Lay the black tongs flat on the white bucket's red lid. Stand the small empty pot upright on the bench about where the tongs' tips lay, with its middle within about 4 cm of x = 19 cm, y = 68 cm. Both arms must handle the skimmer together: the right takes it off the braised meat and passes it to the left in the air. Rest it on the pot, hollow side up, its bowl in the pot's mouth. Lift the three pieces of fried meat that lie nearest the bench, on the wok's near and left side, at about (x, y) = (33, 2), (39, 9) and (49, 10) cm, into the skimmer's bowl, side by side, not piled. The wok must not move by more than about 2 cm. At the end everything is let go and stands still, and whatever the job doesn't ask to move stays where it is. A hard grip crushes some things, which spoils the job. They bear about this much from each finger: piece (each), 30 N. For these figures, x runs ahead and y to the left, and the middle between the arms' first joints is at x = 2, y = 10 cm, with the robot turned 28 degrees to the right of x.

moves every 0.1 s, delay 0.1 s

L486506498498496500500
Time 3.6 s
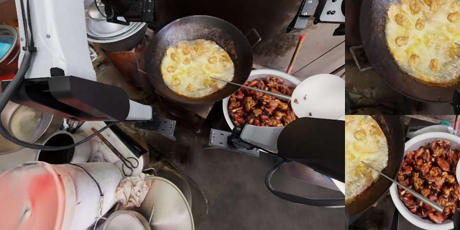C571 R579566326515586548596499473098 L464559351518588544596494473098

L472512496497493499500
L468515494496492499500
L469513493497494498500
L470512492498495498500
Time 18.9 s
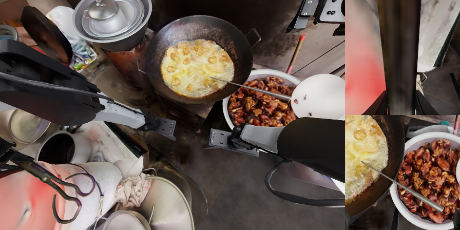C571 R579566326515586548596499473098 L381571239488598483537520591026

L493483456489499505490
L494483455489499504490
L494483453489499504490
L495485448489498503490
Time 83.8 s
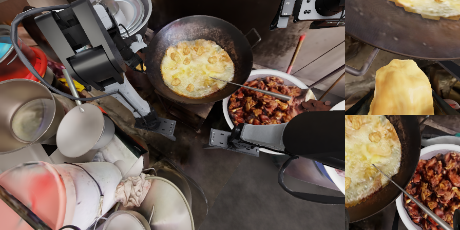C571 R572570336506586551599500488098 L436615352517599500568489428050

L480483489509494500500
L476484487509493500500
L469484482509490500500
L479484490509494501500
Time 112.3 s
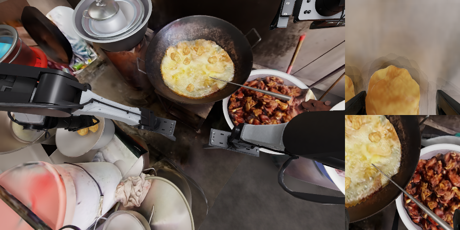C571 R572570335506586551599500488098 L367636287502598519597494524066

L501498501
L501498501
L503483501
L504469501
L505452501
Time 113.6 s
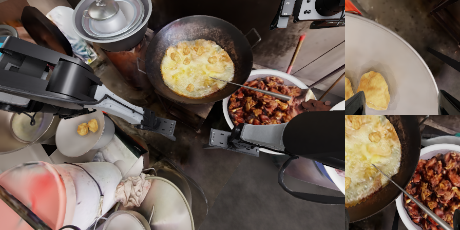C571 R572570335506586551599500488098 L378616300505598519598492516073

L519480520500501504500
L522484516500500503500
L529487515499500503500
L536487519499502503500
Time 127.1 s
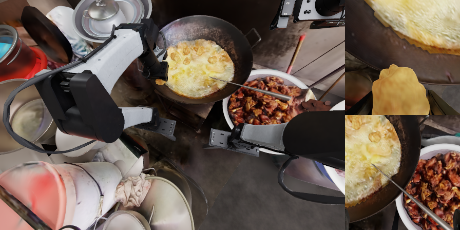C571 R572570335507586551599500488098 L466612333514599509597488481049

L471493501505502502500
L467494500505501502500
L459494497505500502500
L469494500505502502500
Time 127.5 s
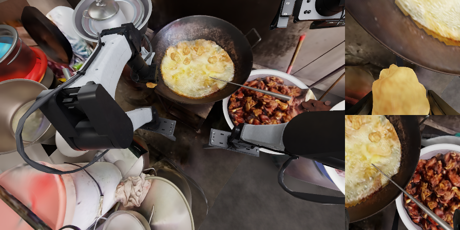C571 R572570335507586551599500488098 L456611329513599510598488487049

L469494500505503503500
L465495498504503503500
L458494496504501503500
L467494499504503504500
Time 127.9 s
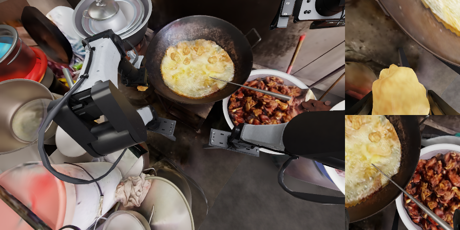C571 R572570335507586551599500488098 L445611325513599511599488492049

L466494499504504504500
L461494498504503504500
L454493497504502504500
L463491501504504504500
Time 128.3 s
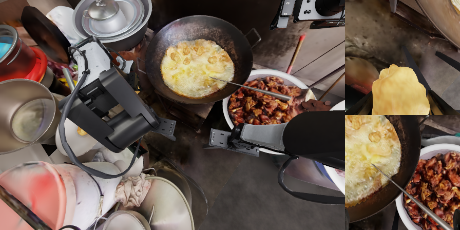C571 R572570335507586551599500488098 L435612321513598511599487496049

L460489503505504505500
L455488502505502506500
L448488499504501507500
L457488501504502507500
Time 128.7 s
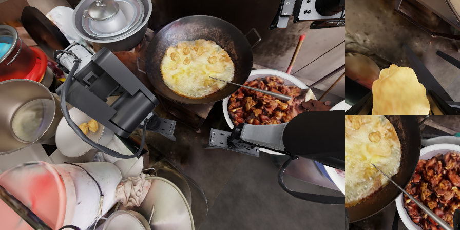C571 R572570335507586551599500488098 L425612317514598512599486499049

L455488500504503507500
L450489498503501507500
L444489496503500507500
L454490498503501507500
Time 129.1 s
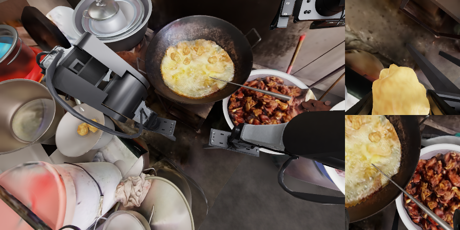C571 R572570335507586551599500488098 L415612313514598512599485502049

L453490496503501508500
L448491494503500508500
L442491491502499508500
L451492494502500508500
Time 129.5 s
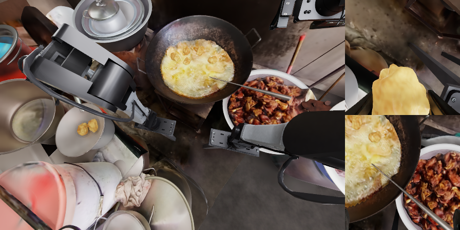C571 R572570335507586551599500488098 L404612309514598513599485506049

L452493491502500508500
L449493486501499508500
L444494481501498508500
L453494486501500508500
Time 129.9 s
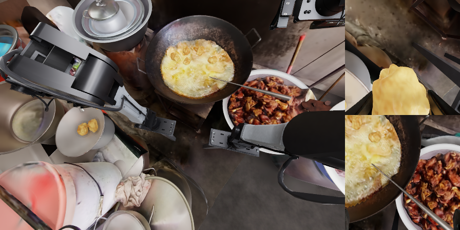C571 R572570335507586551599500488098 L394612304513598515598486510049

L456496482500500508500
L455496478500499508500
L450497471500498508500
L458497478500499508500
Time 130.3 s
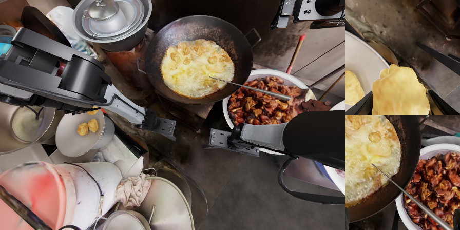C571 R572570335507586551599500488098 L385612297511598516598486514049

L462498475499500507500
L462499470499499507500
L459501462499498507500
L466501469499499507500
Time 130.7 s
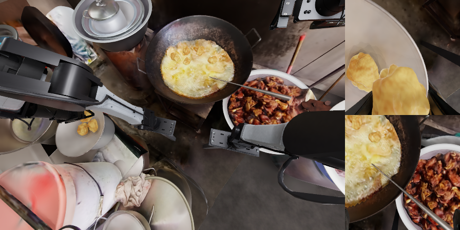C571 R572570335507586551599500488098 L378614288510598517597487519049

L467501469499500507500
L466501465498500507500
L464502458498499507500
L469501467498500507500
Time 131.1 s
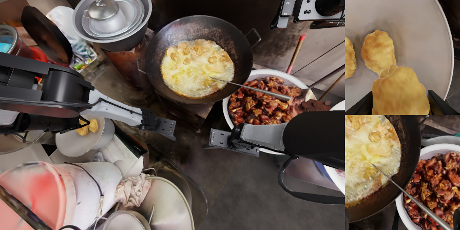C571 R572570335507586551599500488098 L373616278508598517597488523049

L471509470498501507500
L470517470498501507500
L471520469498500506500
L476523477498500506500
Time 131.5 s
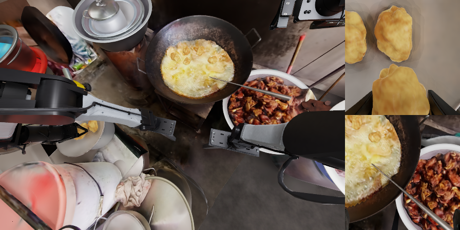C571 R572570335507586551599500488098 L370622269508598518596487525049

L478521486497501507500
L483522492497502505500
L491524495
L492519495
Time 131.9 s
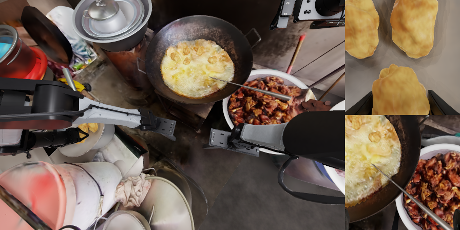C571 R572570335507586551599500488098 L367628267504598517597491525049

L491515495
L490514494498501503500
L490515494498501503500
L491515495
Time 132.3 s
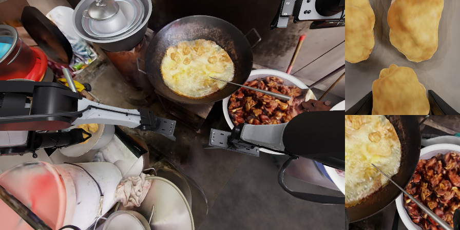C571 R572570335507586551599500488098 L367631267504598517597491525049

L491515494
L490515494
L491514494
L491511494
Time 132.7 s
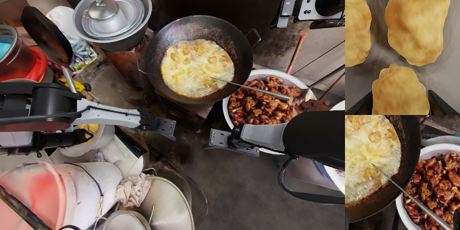C571 R572570335507586551599500488098 L367634267504598517597491525049

L491508495
L490506494498501502500
L490506494498501502500
L489506494498501502500
L489505494498501503500
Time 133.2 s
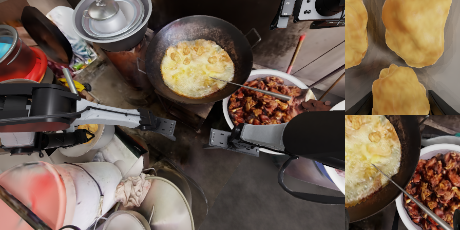C571 R572570335507586551599500488098 L367635267505598517596491525049

L490503494498501503500
L491500495498501503500
L492500495
L493499496
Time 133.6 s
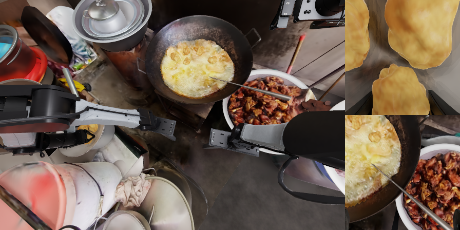C571 R572570335507586551599500488098 L366636267504598517597492523049

L494499496
L496499497
L499499498
L500499498
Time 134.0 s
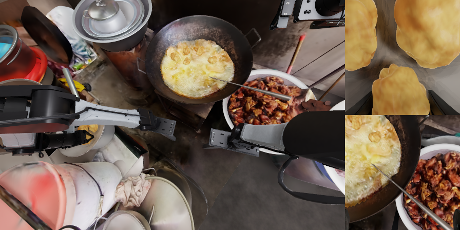C571 R572570335507586551599500488098 L365636266503599516597494523049

hold
hold
hold
hold
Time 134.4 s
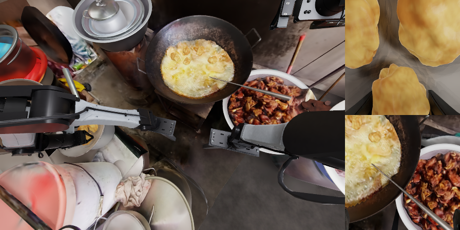C571 R572570335507586551599500488098 L364636266502599515597494523049

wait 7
L500499501501500500517
L500499501501500500517
L500499501501500500509
hold
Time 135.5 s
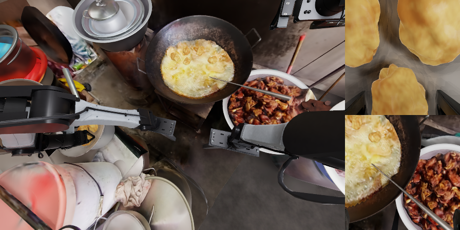C571 R572570335507586551599500488098 L364636266502599515597494524065

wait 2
L502485502
L504471502
L503455501
L501443500499500504500
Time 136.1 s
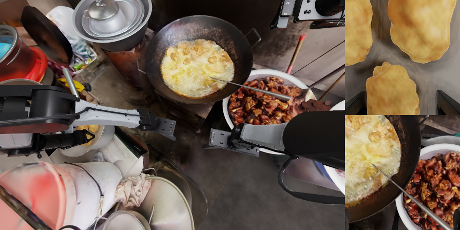C571 R572570335507586551599500488098 L367631266507598517597489524065

L502448511499499506500
L505459523500499506500
L511469534501498504500
L511480533
